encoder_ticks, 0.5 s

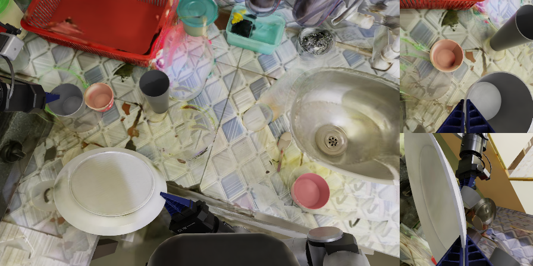R joints -28 -27 93 -80 131 76 14, 232 74 95, 44 71 55, 33 -70 64, 4. L joints -44 84 -8 -97 101 83 83, 440 298 235, 40 -39 -83, -37 -90 25, 4. Camera 156 6 859, 30 -3 -95, -2 -100 3
1728,1743,3108,1143,3543,2911,2204,4,1552,3002,1956,946,3200,2996,2988,4

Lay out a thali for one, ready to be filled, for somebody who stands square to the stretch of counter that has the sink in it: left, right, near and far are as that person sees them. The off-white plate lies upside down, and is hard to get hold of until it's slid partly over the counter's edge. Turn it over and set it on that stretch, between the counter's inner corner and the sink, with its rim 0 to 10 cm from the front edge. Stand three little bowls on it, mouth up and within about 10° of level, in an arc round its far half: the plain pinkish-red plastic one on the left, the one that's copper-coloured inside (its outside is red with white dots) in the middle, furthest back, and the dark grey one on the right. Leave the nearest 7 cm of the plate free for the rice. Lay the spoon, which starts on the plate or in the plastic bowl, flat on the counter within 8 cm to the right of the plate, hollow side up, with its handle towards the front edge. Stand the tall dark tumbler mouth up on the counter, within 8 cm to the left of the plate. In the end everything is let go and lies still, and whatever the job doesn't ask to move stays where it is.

1763,1571,3121,921,3397,2945,2477,0,1552,3002,1956,946,3200,2996,2988,0
